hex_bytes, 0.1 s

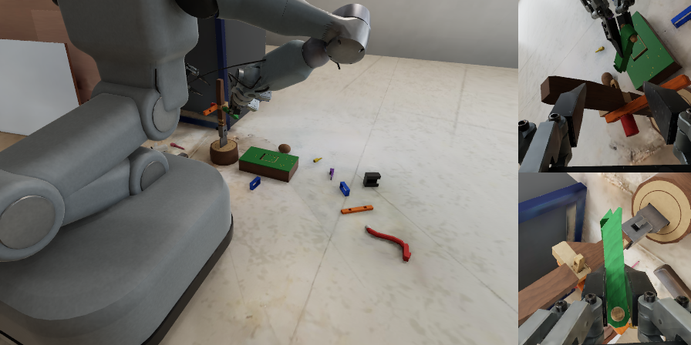R -119 493 1183, -35 65 68, -4 71 -70, 15. L -219 407 1216, 83 55 -11, -52 69 -50, 49. Camera 755, 0 56 83, 100 0 0

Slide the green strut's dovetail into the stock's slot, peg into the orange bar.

80380A82E8227F28A3FFF75783480686A7BC7BA85A
